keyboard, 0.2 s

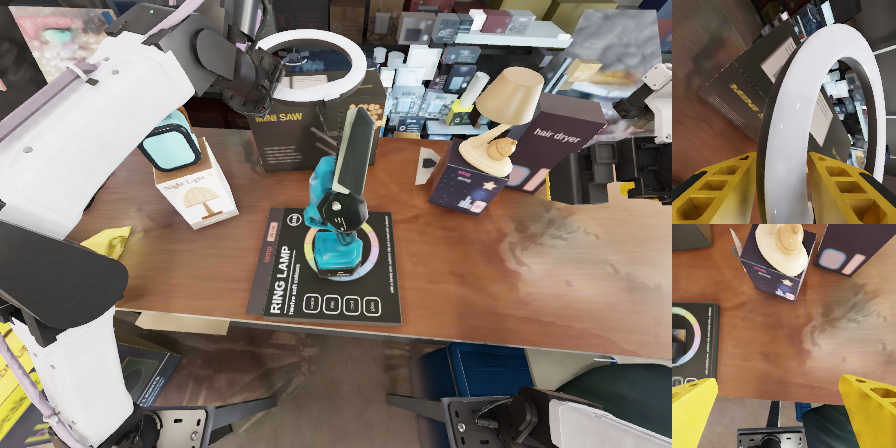R 345 248 220, 0 88 47, 100 0 1, 94. L -130 269 482, 6 62 78, 49 -70 52, 37. Camera 548, 1 84 54, 100 -1 0

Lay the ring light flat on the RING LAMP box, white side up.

L> f1 x37
